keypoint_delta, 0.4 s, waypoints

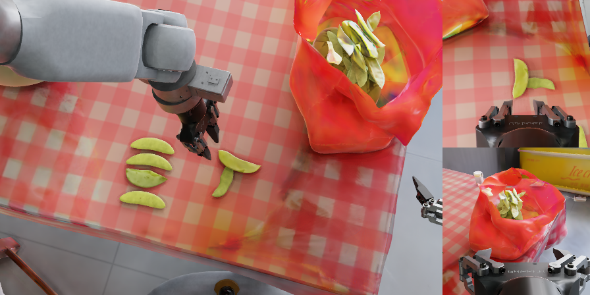R 351 844 205, -22 58 79, 96 1 26, 102. L -16 975 274, 24 94 -23, -35 -13 -93, 36. Camera 1021, 0 96 27, 100 0 0

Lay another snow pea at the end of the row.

L548514493490493483495502489
